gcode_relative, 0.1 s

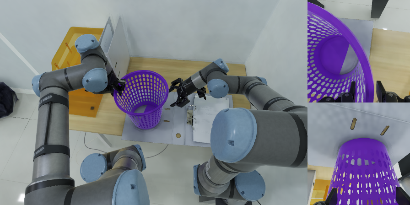R 389 20 154, -21 73 -65, -96 -28 0, 87. L 337 269 265, 1 -10 -100, -10 99 -10, 34. Camera -112 5 992, 49 10 -87, 10 -99 -5

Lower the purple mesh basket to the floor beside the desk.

T1 G91 G1 X0.0 Y0.0 Z0.0 A0.0 B0.0 C0.0 S87.6
T2 G91 G1 X-0.4 Y-0.2 Z-1.7 A0.0 B0.0 C0.0 S21.7
